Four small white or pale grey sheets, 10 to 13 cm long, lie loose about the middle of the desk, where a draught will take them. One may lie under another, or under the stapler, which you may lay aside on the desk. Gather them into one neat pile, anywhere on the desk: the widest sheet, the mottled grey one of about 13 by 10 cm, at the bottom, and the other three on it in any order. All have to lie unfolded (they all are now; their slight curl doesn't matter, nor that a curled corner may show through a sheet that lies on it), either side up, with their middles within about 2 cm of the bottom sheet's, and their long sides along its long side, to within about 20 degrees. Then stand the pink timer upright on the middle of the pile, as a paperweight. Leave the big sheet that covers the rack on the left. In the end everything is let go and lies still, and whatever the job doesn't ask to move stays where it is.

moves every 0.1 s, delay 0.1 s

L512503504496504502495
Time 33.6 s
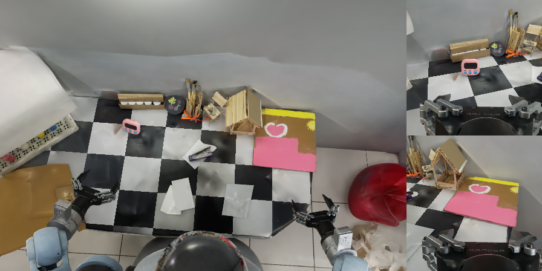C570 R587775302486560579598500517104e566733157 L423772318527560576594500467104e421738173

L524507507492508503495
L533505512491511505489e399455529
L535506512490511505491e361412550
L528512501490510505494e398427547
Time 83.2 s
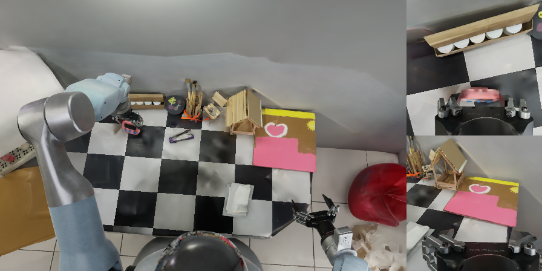C570 R587775302486560579598500517104e566733157 L435798368499600497596500472067e427650315

L506486497
L502495499
hold
hold
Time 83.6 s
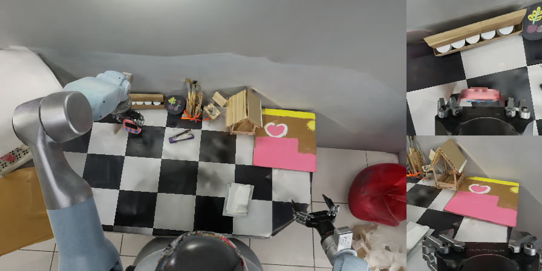C570 R587775302486560579598500517104e566733157 L437794368499600497596500472067e428646313

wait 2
L509499494
L519498488
L528498482
L531498480
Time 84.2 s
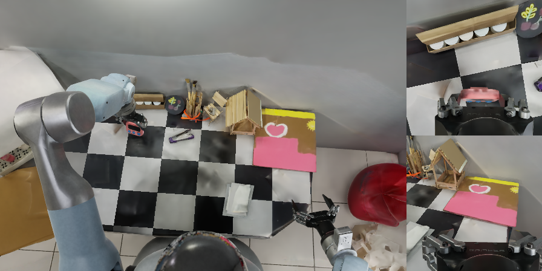C570 R587775302486560579598500517104e566733157 L441793364498600497596501473067e429644312

L527499481e497495496
L527499481e491497497
L531499479
L535498478
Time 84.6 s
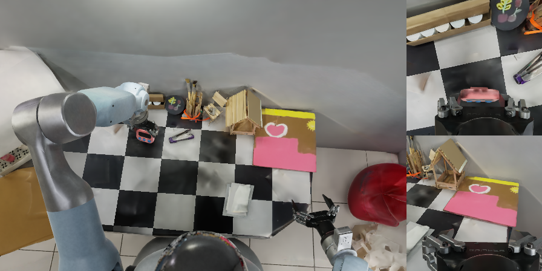C570 R587775302486560579598500517104e566733157 L452793357498600497596501473067e429642311

L520499487e491502499
L519499487e484506500
L526500483
L536500476
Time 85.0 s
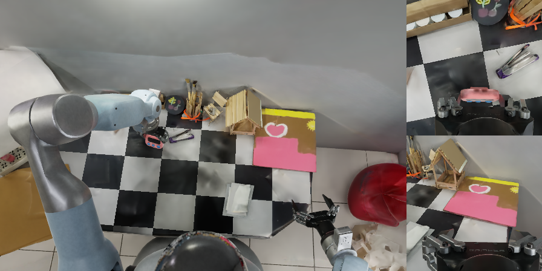C570 R587775302486560579598500517104e566733157 L461792351498600497596501473067e428642311

L520500486e489508502
L519499487e475517503
L527500482
L537500475
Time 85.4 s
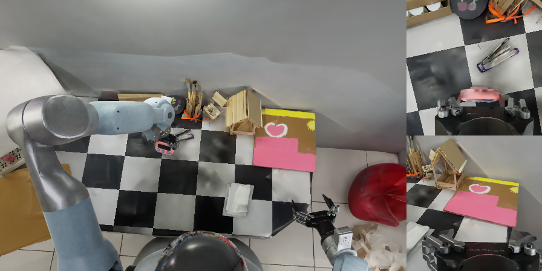C570 R587775302486560579598500517104e566733157 L470792345497600498596502472067e424646312

L523501484
L524501484
L527500483e479547506
L537501476
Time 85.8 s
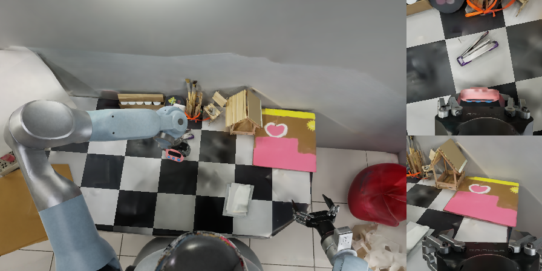C570 R587775302486560579598500517104e566733157 L479792339497600498596502472067e415659314

L525501484
L523501485
L525500483e502537505
L534501476
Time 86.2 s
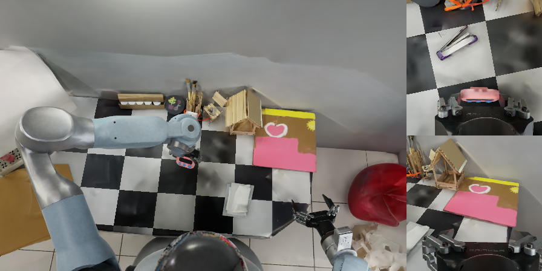C570 R587775302486560579598500517104e566733157 L489792332497600497596502472067e412674316

L523501484
L521500485
L525500483e515523506
L534501477
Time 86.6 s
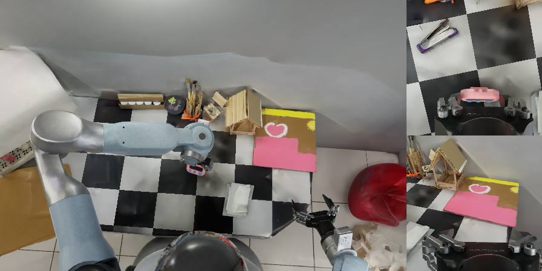C570 R587775302486560579598500517104e566733157 L499792326498600497596501473067e415684318

L520501486
L519501486
L525501484
L533502478
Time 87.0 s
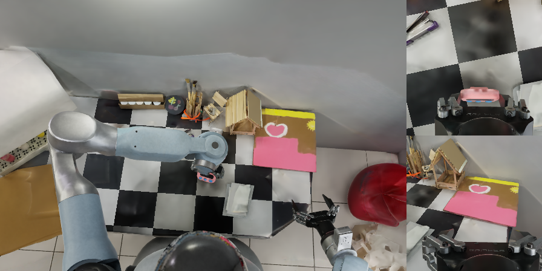C570 R587775302486560579598500517104e566733157 L508792319498600497596501472067e422690320

L520501487
L519502488
L525502485
L532503478
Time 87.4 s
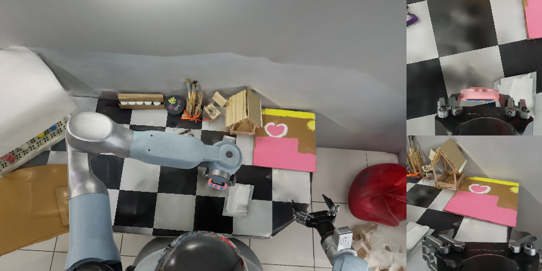C570 R587775302486560579598500517104e566733157 L518793313498600497596501472067e431694322

L518502488
L516503490
L518504489
L521504486
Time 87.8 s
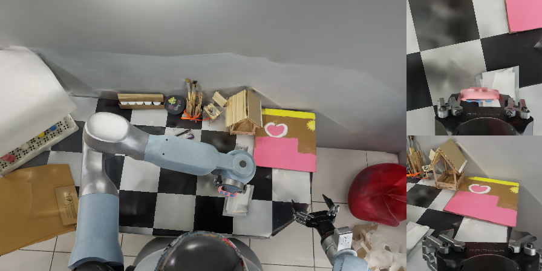C570 R587775302486560579598500517104e566733157 L527794307498600497596501472067e440697322

L516503490
L508502496
L507503496
L507505496
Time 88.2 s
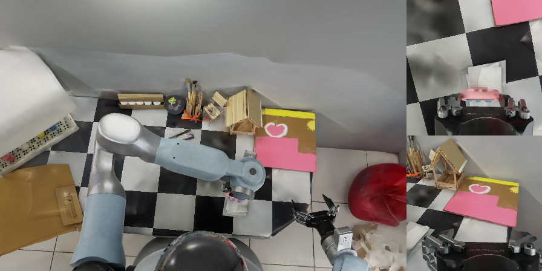C570 R587775302486560579598500517104e566733157 L532795303499600497596500472067e446699322

L508505495
L506505497
L505504498
L504503499
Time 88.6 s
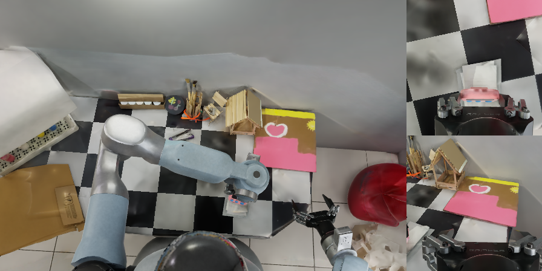C570 R587775302486560579598500517104e566733157 L535796301499600496596500472067e449700322

L503505499
L503507500
L502506499
L502503500501499500522
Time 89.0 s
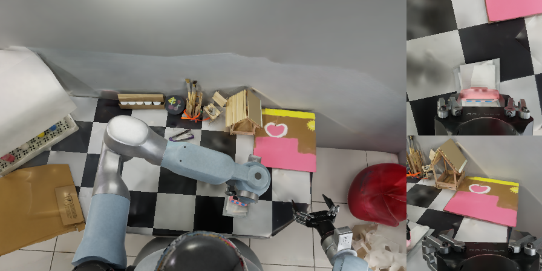C570 R587775302486560579598500517104e566733157 L536798300498600496596501472067e450701322

L501502501501499500522
L501501500500500500518
L500501500500500500506
hold
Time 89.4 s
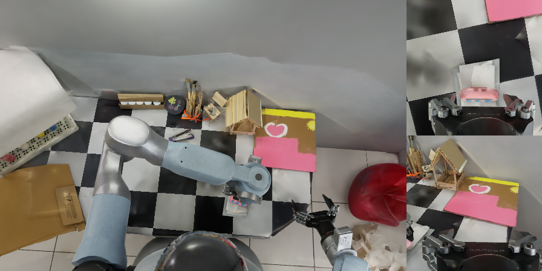C570 R587775302486560579598500517104e566733157 L536798300498600497596501472087e451701322

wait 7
L498486500
L495471501
L486457503503500496500
L477453501506500492500
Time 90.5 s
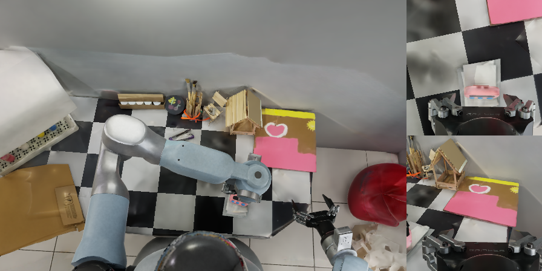C570 R587775302486560579598500517104e566733157 L534791301499600498596501473088e447699322

L467454501509501490500
L463457500510502489500e437467493
L463464499508502489500e438470488
L465470500508502491500
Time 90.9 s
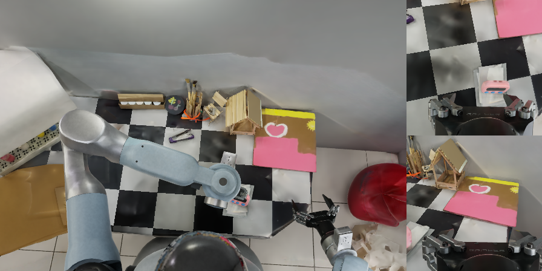C570 R587775302486560579598500517104e566733157 L521774303513599510596490473088e426690321

L479484498505501496500
L494494496
L501498499
hold
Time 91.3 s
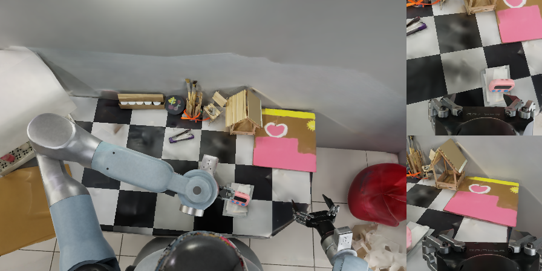C570 R587775302486560579598500517104e566733157 L514769303519597515595486472088e414685317

hold
hold
hold
hold
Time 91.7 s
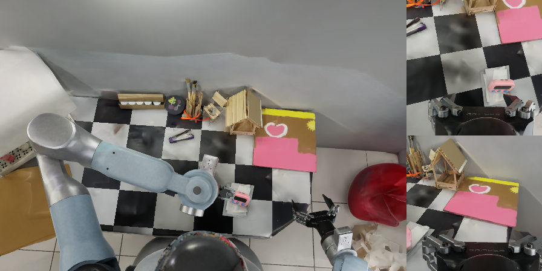C570 R587775302486560579598500517104e566733157 L514768303519597515595486471088e414685317

hold
hold
hold
hold
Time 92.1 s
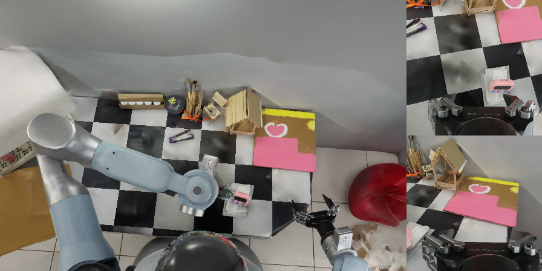C570 R587775302486560579598500517104e566733157 L514768303519597515595486471088e414685317

hold
hold
hold
hold
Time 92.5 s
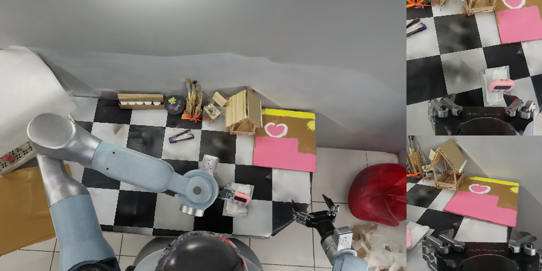C570 R587775302486560579598500517104e566733157 L514768303519597515595486471088e414685317

done
